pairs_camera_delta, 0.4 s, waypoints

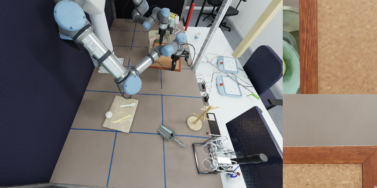R 288 -254 1114, 2 46 89, -20 87 -45, 88. L 204 -532 1295, -2 64 77, -18 75 -64, 88. Camera 1037, 0 -56 -83

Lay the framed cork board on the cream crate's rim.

R: position x=-2 y=-40 z=+25 rotation rx=+0.7 ry=-0.5 rz=-0.7 grip=-1 | L: position x=-5 y=-26 z=+16 rotation rx=-0.7 ry=+0.1 rz=+0.1 grip=-1
